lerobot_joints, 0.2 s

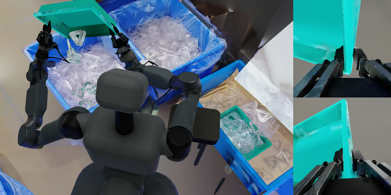R joints -164 -87 103 67 8 39 71, 546 232 764, 26 52 82, 35 -84 42, 17. L joints 71 -41 -55 -85 98 25 -39, 508 562 751, 70 -11 70, 30 94 -14, 17. Camera -434 -190 1720, 53 13 -84, 23 -97 0
{"right_j1.pos": -164.3, "right_j2.pos": -87.0, "right_j3.pos": 103.2, "right_j4.pos": 67.4, "right_j5.pos": 8.3, "right_j6.pos": 38.7, "right_j7.pos": 71.4, "right_grip.pos": 17, "left_j1.pos": 70.5, "left_j2.pos": -40.7, "left_j3.pos": -55.1, "left_j4.pos": -85.4, "left_j5.pos": 97.6, "left_j6.pos": 24.8, "left_j7.pos": -38.8, "left_grip.pos": 17}

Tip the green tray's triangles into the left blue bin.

{"right_j1.pos": -164.3, "right_j2.pos": -86.9, "right_j3.pos": 103.2, "right_j4.pos": 67.2, "right_j5.pos": 6.7, "right_j6.pos": 38.1, "right_j7.pos": 72.3, "right_grip.pos": 0, "left_j1.pos": 68.7, "left_j2.pos": -41.4, "left_j3.pos": -54.3, "left_j4.pos": -84.1, "left_j5.pos": 97.2, "left_j6.pos": 25.9, "left_j7.pos": -40.3, "left_grip.pos": 0}
